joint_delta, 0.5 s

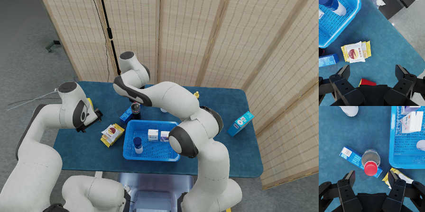R joints 21 27 19 -85 -9 111 86, 552 158 276, 0 -1 -100, -100 -1 0, 62. L joints -5 -42 19 -152 13 111 94, 320 346 314, 0 -1 -100, -71 70 0, 85. Camera -109 -13 1206, 54 1 -84, 5 -100 2

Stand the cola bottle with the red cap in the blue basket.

R500518495467493551502499
